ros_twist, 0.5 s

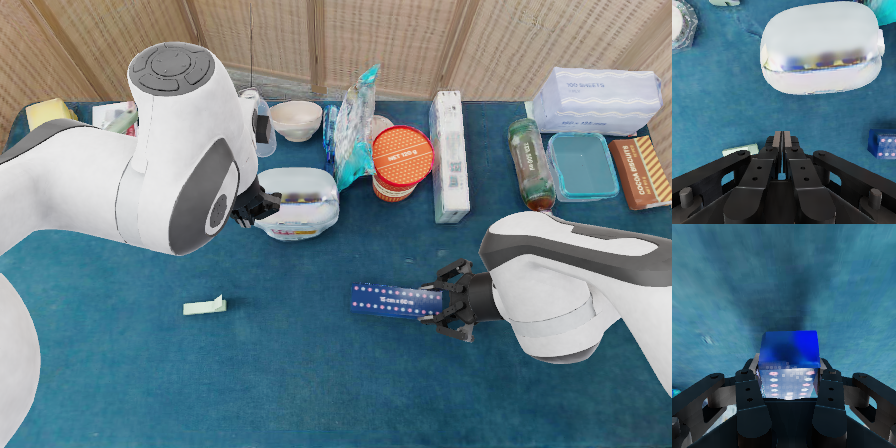R 408 -143 53, -1 62 -79, -100 -1 0, 41. L 476 166 211, 0 0 -100, 0 -100 0, 1. Camera 237 9 835, 36 3 -93, 10 -99 1

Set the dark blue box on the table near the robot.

right_twist: {linear: {x: -0.009, y: -0.031, z: -0.042}, angular: {x: 0.00, y: 0.00, z: 0.00}}
right_gripper: {position: 0.001}
left_twist: {linear: {x: 0.032, y: -0.067, z: -0.036}, angular: {x: 0.00, y: 0.00, z: 0.13}}
left_gripper: {position: 0.000}
